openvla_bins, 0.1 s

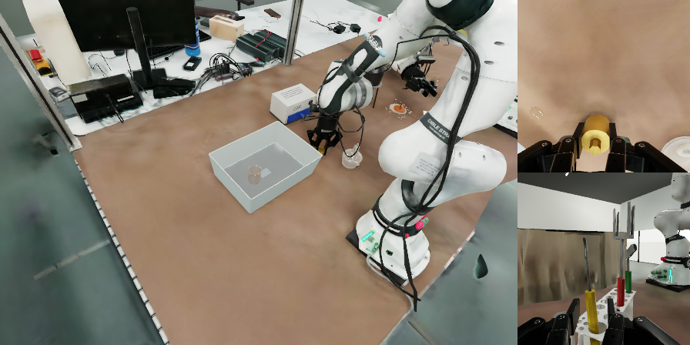R 739 -340 1189, 11 73 -67, -99 3 -13, 35. L 248 -84 1109, -6 77 63, 100 3 7, 32. Camera 788, 7 -65 -76

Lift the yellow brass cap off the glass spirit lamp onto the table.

128 128 128 128 128 128 104 128 128 128 128 128 128 1
